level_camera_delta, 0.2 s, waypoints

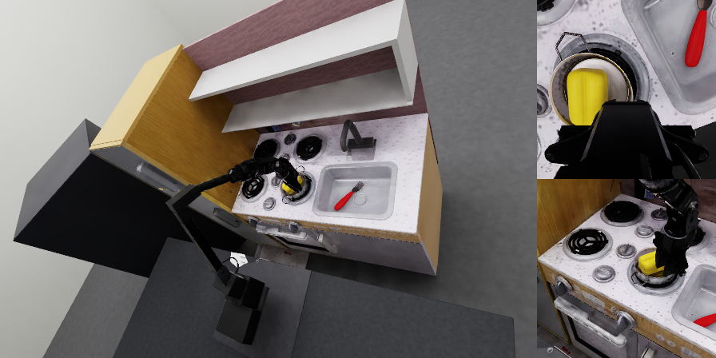R -321 667 481, -8 99 8, 64 11 -76, 21. Camera 731, -44 69 57, 84 54 0

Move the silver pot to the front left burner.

R501502499499501500501
